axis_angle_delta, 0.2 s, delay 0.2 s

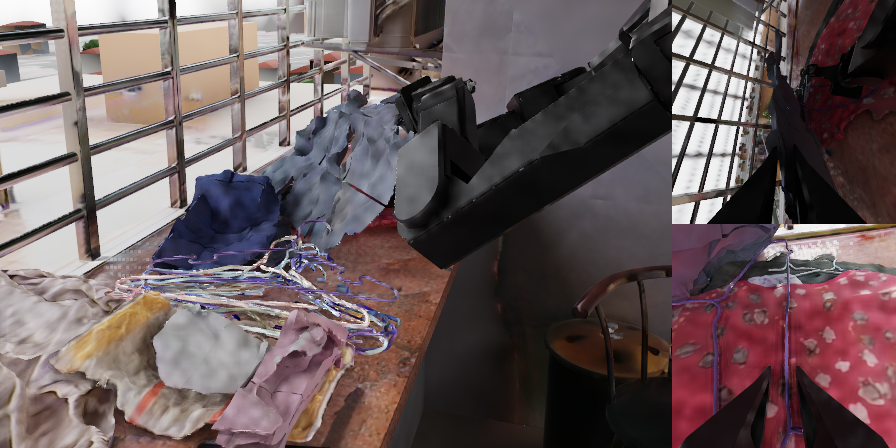R 509 -446 30, 72 -32 -62, -41 -91 -1, 29. L 439 -246 258, 66 -69 -31, -44 -3 -90, 17. Camera 132 1018 492, 31 -90 -32, -95 -32 0

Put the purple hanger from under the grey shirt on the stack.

right position: 0.0 0.0 0.0; rotation: 0.69 0.51 -0.51 0.1; gripper: 2.7
left position: 0.0 0.0 0.0; rotation: -0.62 0.66 -0.42 0.1; gripper: 0.0
